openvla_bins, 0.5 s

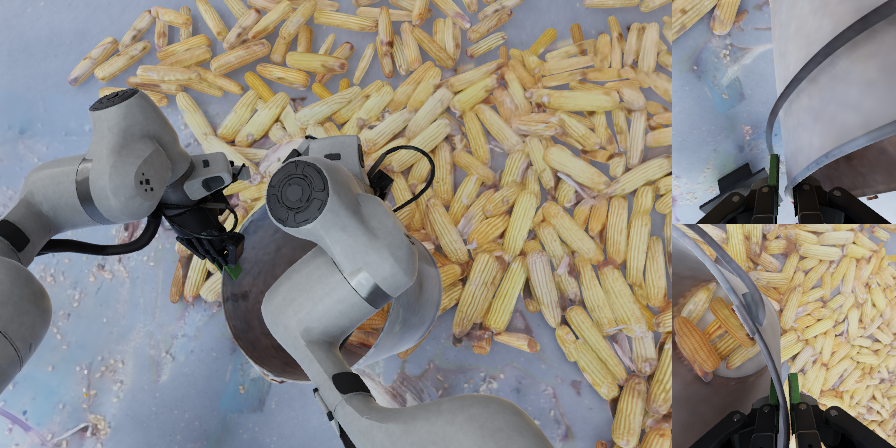R 53 -16 888, 27 4 96, 61 -78 -14, 7. L -178 75 958, 32 70 64, 84 10 -53, 9. Camera 1332, 0 -48 -88

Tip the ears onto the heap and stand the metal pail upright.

114 75 140 151 134 60 1 155 116 152 143 136 62 0
